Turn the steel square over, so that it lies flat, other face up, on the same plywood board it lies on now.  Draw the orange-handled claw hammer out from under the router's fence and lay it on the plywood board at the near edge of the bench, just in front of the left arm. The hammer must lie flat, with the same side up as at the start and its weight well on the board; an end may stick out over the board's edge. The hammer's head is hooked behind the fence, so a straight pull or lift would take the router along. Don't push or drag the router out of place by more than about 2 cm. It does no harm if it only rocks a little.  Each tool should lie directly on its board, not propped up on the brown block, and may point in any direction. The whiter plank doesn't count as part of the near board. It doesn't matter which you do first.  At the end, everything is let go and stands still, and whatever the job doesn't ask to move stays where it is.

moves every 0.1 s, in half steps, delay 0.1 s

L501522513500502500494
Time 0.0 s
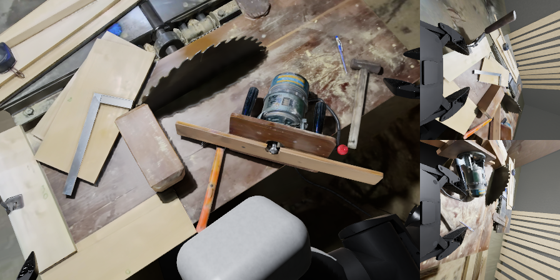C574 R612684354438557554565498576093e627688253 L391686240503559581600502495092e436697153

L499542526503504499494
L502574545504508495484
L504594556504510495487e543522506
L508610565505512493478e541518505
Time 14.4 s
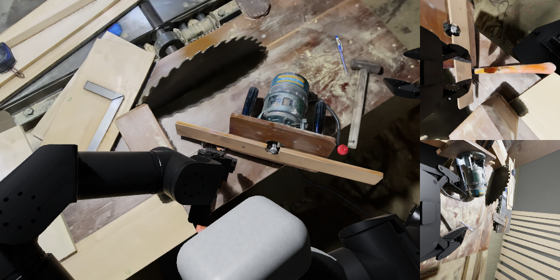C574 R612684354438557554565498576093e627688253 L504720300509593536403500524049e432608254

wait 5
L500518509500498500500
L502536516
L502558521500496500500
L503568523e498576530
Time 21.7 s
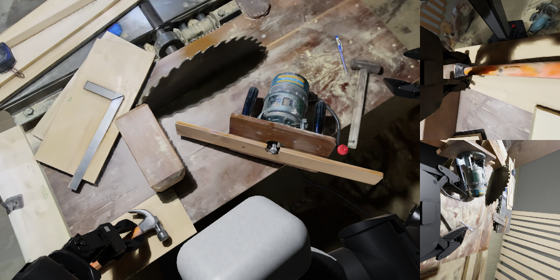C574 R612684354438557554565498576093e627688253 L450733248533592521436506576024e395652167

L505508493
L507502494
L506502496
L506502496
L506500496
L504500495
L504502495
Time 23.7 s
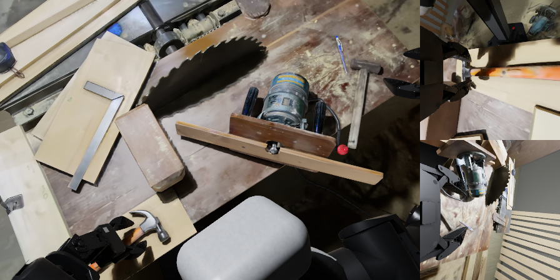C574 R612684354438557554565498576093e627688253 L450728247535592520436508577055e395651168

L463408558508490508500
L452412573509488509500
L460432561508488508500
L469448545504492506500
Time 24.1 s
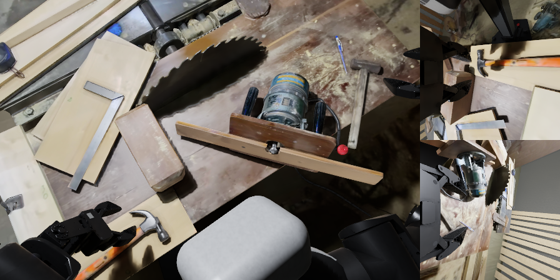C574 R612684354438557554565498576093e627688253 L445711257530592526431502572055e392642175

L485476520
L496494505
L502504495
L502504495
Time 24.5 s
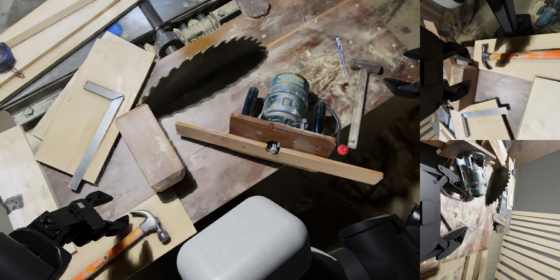C574 R612684354438557554565498576093e627688253 L442706262527592528429500571055e391636178

L502504496
L502504496
L502504495
L502504495
L502504495
L502504495
L502504495
L502504496
L502504496
L502504495
L501504494
L501504494
L502504495
L502504495
L502504495
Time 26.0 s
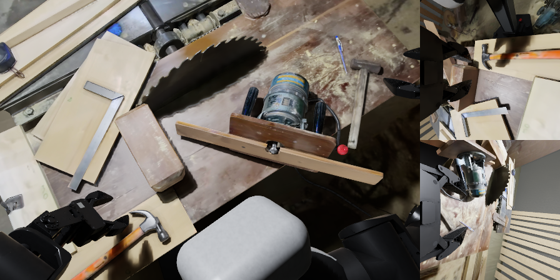C574 R612684354438557554565498576093e627688253 L441706262527592528429500570055e391636178

L502504495
L502504495
L502504495
L502504496
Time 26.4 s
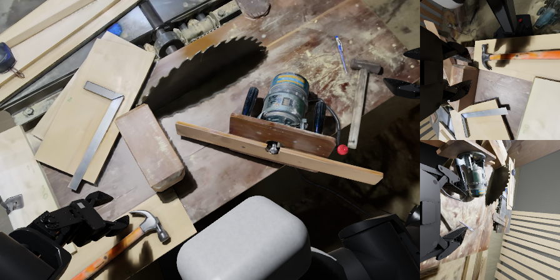C574 R612684354438557554565498576093e627688253 L442706262528592528429500570055e391636178

done
